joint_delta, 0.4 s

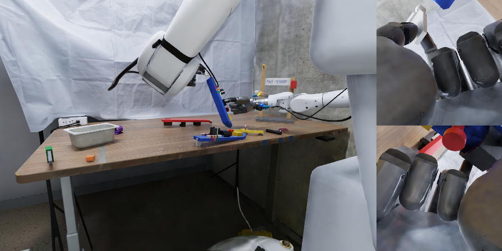R joints -61 -28 -16 -94 11 9 16, 510 -32 139, -5 97 -25, -95 3 32, 41, tips -73 -140 220, -72 -192 221, -31 -144 124, -10 -148 122, 4 -150 111. L joints 47 37 21 -106 -32 8 -12, 567 48 290, 1 -100 1, 92 1 -39, 3, tips -43 154 219, -43 165 219, -23 143 133, -3 147 129, 11 154 117. Camera -321 512 228, 90 -39 -20, -40 -92 0

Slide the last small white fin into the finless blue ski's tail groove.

R500500500500500500500459i500500500 L503498503502503496501497t500500500i500500500m500500500
